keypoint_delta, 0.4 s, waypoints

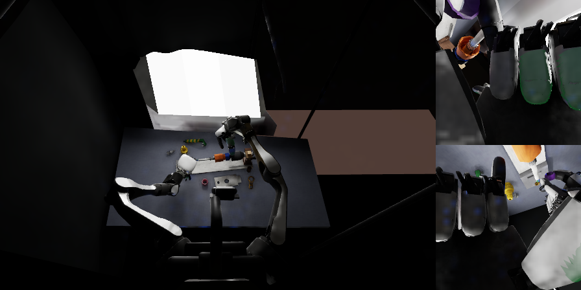R 65 1130 701, -16 73 -67, 45 -55 -71, 92, tips 25 134 70, 27 15 79, 19 75 5, 35 73 -7, 50 72 -24. L -152 1230 632, 44 87 22, 31 -38 87, 28, tips 38 -105 66, 38 -51 69, 19 -76 8, 34 -74 -5, 46 -74 -24. Camera 1294, 1 84 54, 100 -1 0

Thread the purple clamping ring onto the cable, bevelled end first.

R495499500499503502504497497t500499500r500500500 L479501519534477483560457530t500500500l500500500
